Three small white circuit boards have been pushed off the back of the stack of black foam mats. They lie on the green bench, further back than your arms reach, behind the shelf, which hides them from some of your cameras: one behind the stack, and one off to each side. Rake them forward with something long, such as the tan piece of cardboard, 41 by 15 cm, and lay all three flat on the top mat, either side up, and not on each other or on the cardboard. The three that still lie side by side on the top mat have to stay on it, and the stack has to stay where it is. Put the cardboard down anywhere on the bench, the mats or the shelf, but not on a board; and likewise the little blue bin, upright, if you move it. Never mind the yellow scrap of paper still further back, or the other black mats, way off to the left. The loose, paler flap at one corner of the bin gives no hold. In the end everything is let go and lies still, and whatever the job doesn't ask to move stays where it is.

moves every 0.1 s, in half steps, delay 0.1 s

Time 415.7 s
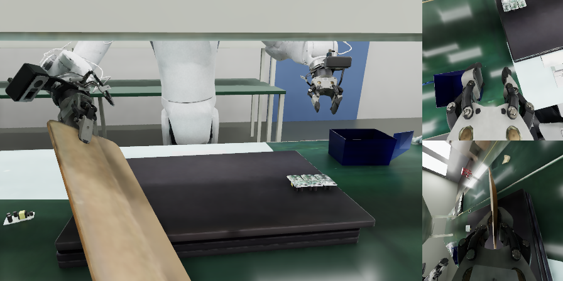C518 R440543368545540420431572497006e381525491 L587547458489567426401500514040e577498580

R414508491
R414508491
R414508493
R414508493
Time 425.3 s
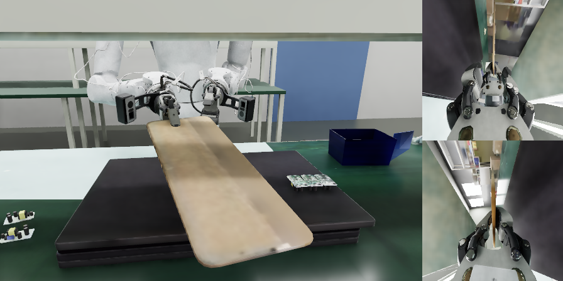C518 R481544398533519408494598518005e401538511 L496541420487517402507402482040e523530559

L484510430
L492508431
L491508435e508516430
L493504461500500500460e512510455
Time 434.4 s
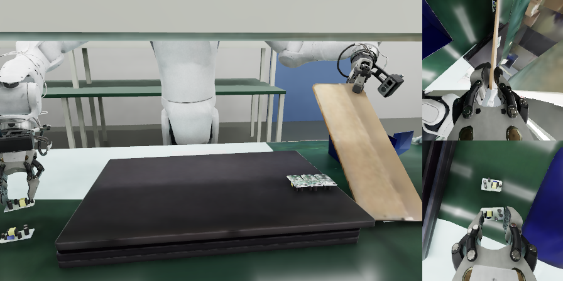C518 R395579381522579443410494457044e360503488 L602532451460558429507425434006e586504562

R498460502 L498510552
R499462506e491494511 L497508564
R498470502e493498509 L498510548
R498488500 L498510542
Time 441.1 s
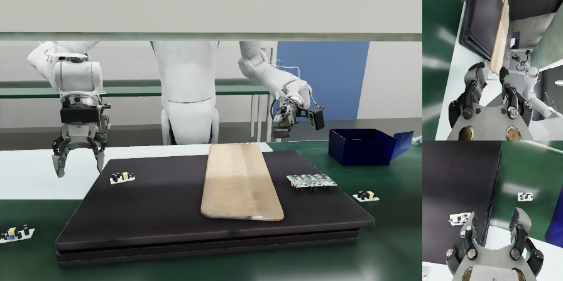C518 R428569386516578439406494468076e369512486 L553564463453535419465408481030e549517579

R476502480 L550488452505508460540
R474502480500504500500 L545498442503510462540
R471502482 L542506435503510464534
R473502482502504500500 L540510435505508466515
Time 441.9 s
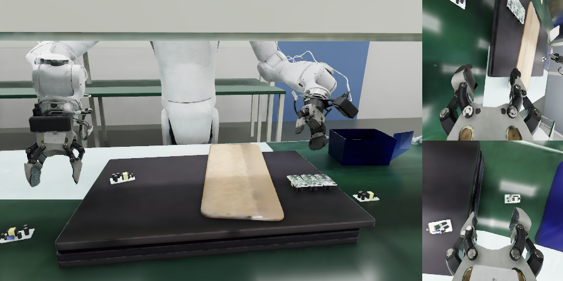C518 R417571379513579440405494471076e369511484 L571567443470563428423440480076e568520562

R473508484e508506499 L540512433505508466500
R475506482e508506499 L538512435505508466500
R477512486500502498500 L540510435505506466500
R475512486 L540510435505508466500
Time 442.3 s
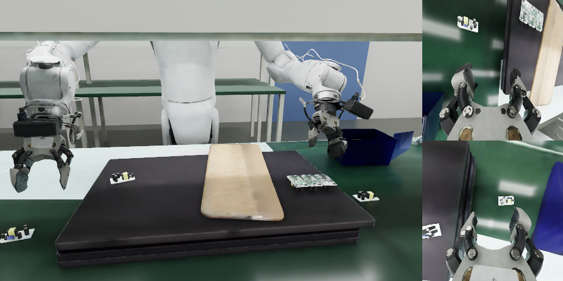C518 R412572376512579440404494472076e370512484 L580571431483572433410461482076e575520550

R475512486 L540510435505508466500
R477510486 L537510437505506468500e510500431
R485506491 L522504458502504480500e502502454
R489504493 L515504463501504484500
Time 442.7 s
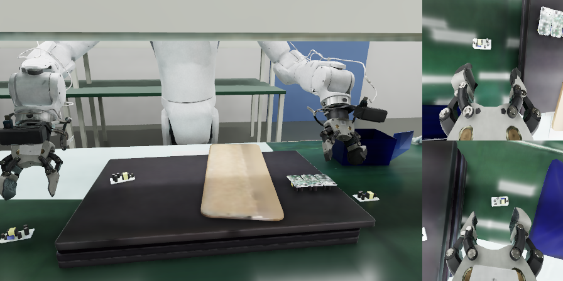C518 R407575373512579440404494472076e370511483 L588574419497577436403483484076e579519537

R491504491 L521508466504506482500
R491504491 L521504464504506482500
R495502494 L519500469501504484500
R495502494 L512502475501502488500
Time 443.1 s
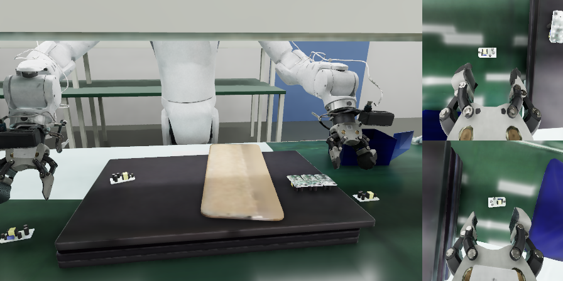C518 R405576372512579440404494472076e371511483 L591576414504578438401494487076e580519530

R495502494 L512502481501502490500
R494500496 L509500483501502492500
R496500496 L507500485501502494500
R496500496 L505500486501502494500
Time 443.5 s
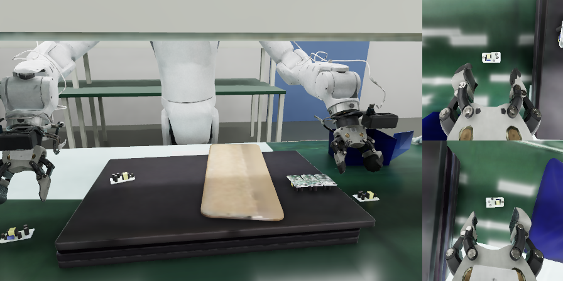C518 R404577371512579440404494472076e371511482 L594577410508579439401501488076e580518526

R496500496 L505500486501502494500
R498500496 L503500486501502494500
R498500496 L503498486
L501498492
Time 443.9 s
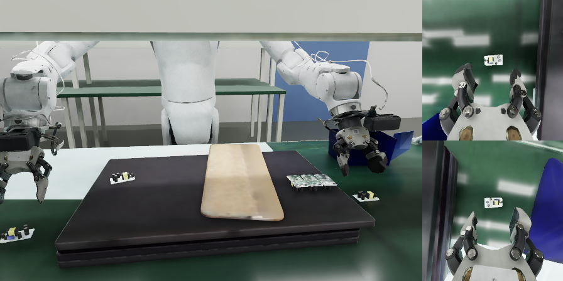C518 R402577371512579440404494472076e371511482 L595577409510579440401505489076e580518524

L501498494
L500498496
L498498496
L498496496
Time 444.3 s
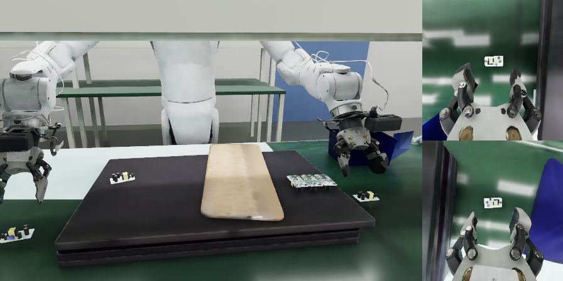C518 R402577371512579440404494472076e371511482 L595577408511579440401505489076e580518523

L498496496
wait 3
R501514490 L501514492500498498500
R504530482502498500500 L502530482
R504540480 L502540480
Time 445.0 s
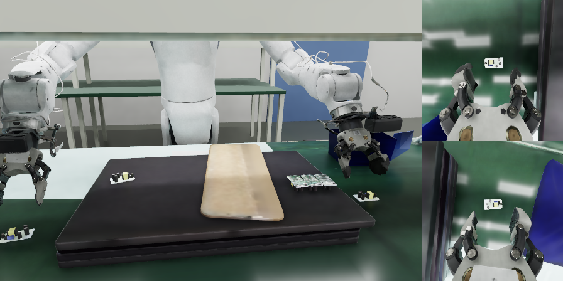C518 R403578369513579440404494472076e373512481 L595579406512579439401506489076e579518522

R504540478500498502500 L504538480500496500500
R502538478500496502500 L504536480
R502538480 L502538480500496502500
R499522488500500500460 L503522488502496500460
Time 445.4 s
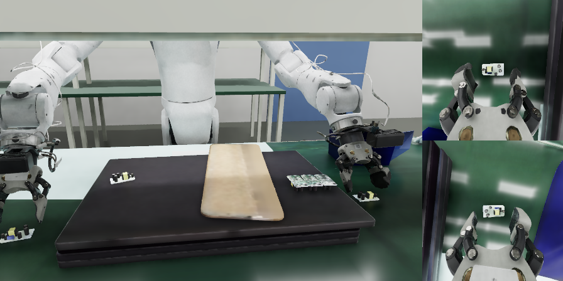C518 R404586365514579440405494470076e379513477 L596586402513578439401506487076e576519517

R500508498500500500460 L500508498502498500460
R500502500500500502460 L500500500500500500460
R498502502502500502460 L500502502500500500460
R500502502502500500460 L502502502500500500460
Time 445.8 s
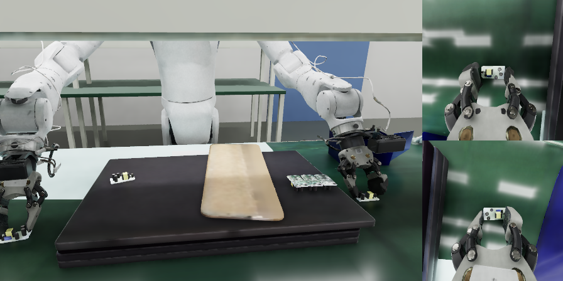C518 R404588364514579440405494470044e381513475 L596588401513579440401506486051e575519514

R498502502500500500460 L502502502500500500460
R498502502500500500460
R498480504 L501482506
R497458508 L501460508
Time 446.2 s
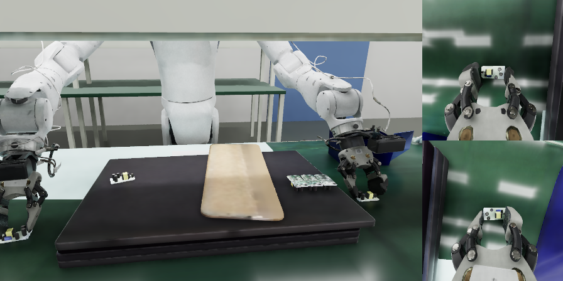C518 R404587364514579440405494470044e380512475 L596587401513579440401506486051e575519515

R497434508 L503434508
R497426512 L501424510
R497434510 L501432510
R497446508 L503446508
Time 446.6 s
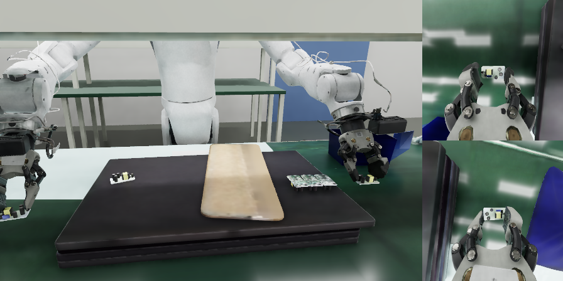C518 R404576366514579441405494470044e375510478 L595576403513579440401506486051e578518519

R498472504 L504472504
R498490500 L504488500
hold
hold
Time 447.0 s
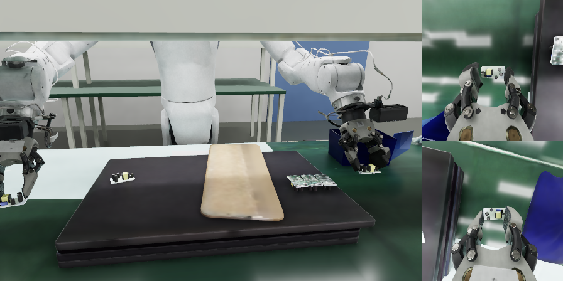C518 R404571367514579440405494469044e372509479 L595571404513579439401506487051e580517520

R514498519 L484498505500502500490
R533498541500498500490 L465496509500504500490
R546500552 L455498512500508500490
R546500554 L451500512500508500490
R545498556500496500490 L451500514500508500490
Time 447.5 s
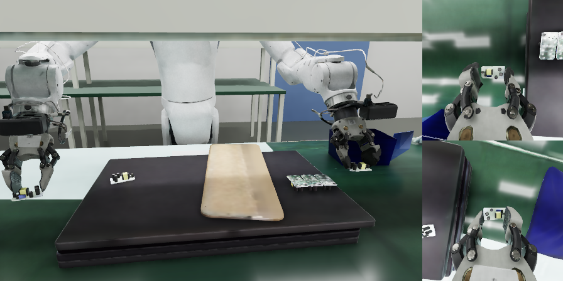C518 R410570374514579440405494469044e369510483 L589570406511578439401506490051e579518523

R547500556 L449500514500508500490
R545502556 L449500514500508500460
R547502556502496500490 L447500514500508500479
R545500556 L449500512500508500500
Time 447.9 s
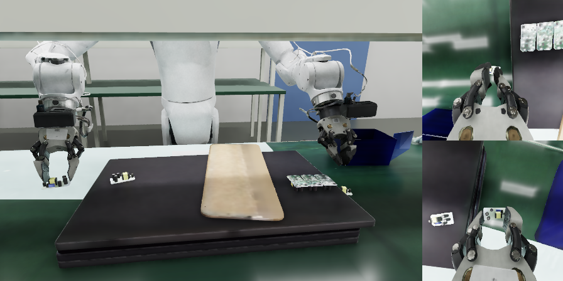C518 R419570385515579440405494468044e367511488 L580570408508578438400506495002e579519525

R500500500500500500490 L500500500500500500500
R500500500 L500500500500500500500
R498496500
R513498509 L492498499
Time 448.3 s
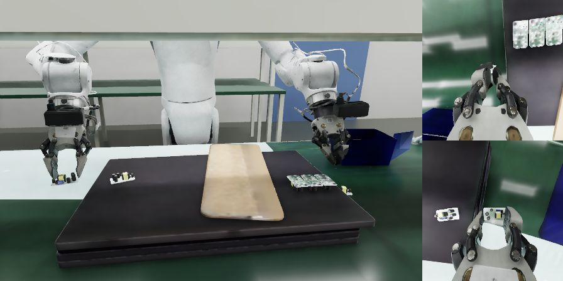C518 R421569388515579441405494468044e366512489 L577570409507578438400506497000e578519526

hold
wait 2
R514502519500498500490 L512508503500506500540
R529502537500494502490 L526514504500512500540
R542502552500494502490 L538522507502512500540
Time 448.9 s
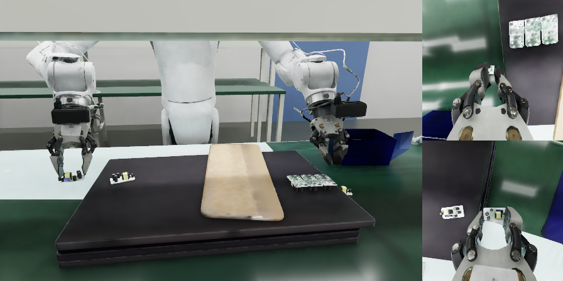C518 R424569391516579441406494467044e366512490 L577570409504578438400506501019e579519527

R544500554 L538524505502510500540
R548498554502496498490 L532528505502510500533
R546498554 L530528503500510498519
R544498554500496500490 L518532498500504498506
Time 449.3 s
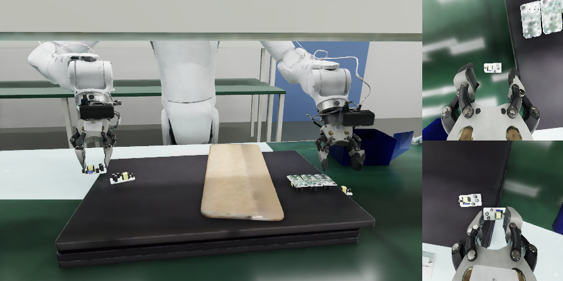C518 R432569401517579441406494465044e365513492 L583576411499579438401506509071e581517527

R547500556 L508538495
R548502554 L497538492
R552504553 L497538492
R541518540500496498490 L497534492
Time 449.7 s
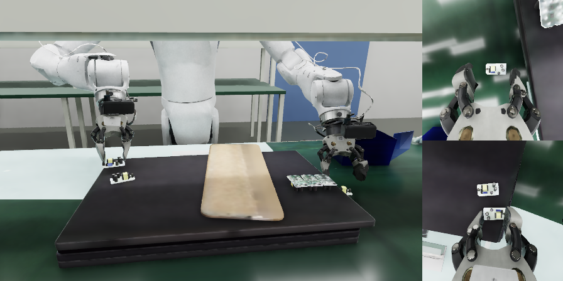C518 R440569411517579441407493464044e366515494 L585583410499579439401506510074e580518525

R530528525e519526518 L497532492
R511520509500498500526e513520513 L499518494500500502460
R506508504502500500526 L498504498500500502460
R500500498500500500523 L498498498498502500460
